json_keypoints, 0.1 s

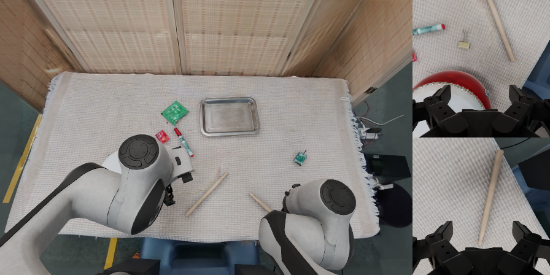R 299 -279 121, 2 -1 -100, -87 48 -2, 85. L 344 107 196, 2 1 -100, -91 -41 -2, 85. Camera 219 -14 889, 38 1 -92, 5 -100 2
{"right": {"points": [295.9, -278.1, 241.2, 344.6, -304.5, 122.5, 252.8, -253.7, 119.9]}, "left": {"points": [341.9, 105.7, 316.0, 296.4, 86.0, 194.8, 392.2, 128.9, 197.3]}}

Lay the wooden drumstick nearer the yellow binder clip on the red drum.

{"right": {"points": [289.2, -279.2, 201.7, 332.2, -308.9, 81.6, 245.5, -249.7, 81.8]}, "left": {"points": [343.5, 75.2, 283.0, 296.8, 49.6, 163.3, 388.7, 100.3, 162.6]}}
